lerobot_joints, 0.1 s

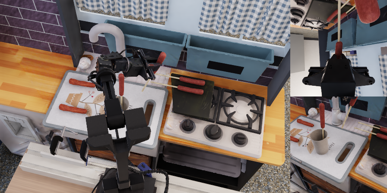R joints 25 -6 32 -72 69 -64, 314 -12 213, 54 -72 -43, 82 57 8, 11. Camera -223 -94 878, 54 11 -84, 22 -98 1
{"j1.pos": 25.1, "j2.pos": -6.3, "j3.pos": 32.2, "j4.pos": -72.1, "j5.pos": 69.4, "j6.pos": -63.9, "grip.pos": 20}

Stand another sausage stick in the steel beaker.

{"j1.pos": 32.2, "j2.pos": -6.9, "j3.pos": 34.9, "j4.pos": -78.8, "j5.pos": 75.4, "j6.pos": -60.6, "grip.pos": 12}
